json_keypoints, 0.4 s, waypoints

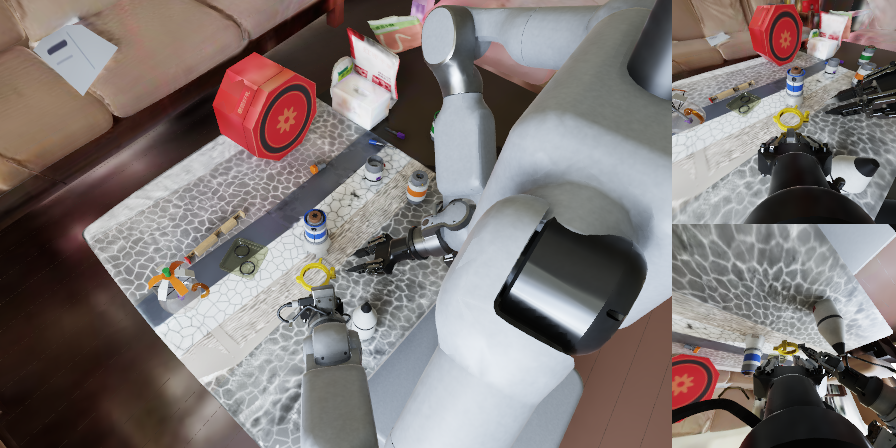R 313 28 116, 66 38 -64, -49 87 0, 30. L 343 113 61, 53 -48 -69, -67 -74 0, 18. Camera 28 449 992, 36 -46 -82, -79 -62 0
{"right": {"points": [233.0, -17.4, 193.9, 325.2, 6.0, 116.5, 300.3, 49.8, 116.5]}, "left": {"points": [278.7, 171.1, 144.7, 329.9, 99.1, 61.4, 355.2, 127.1, 61.3]}}

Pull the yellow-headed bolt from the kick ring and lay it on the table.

{"right": {"points": [232.9, -17.1, 193.9, 325.1, 6.6, 116.7, 300.5, 49.7, 116.6]}, "left": {"points": [280.4, 172.0, 145.8, 338.5, 106.8, 62.9, 351.9, 121.7, 62.9]}}
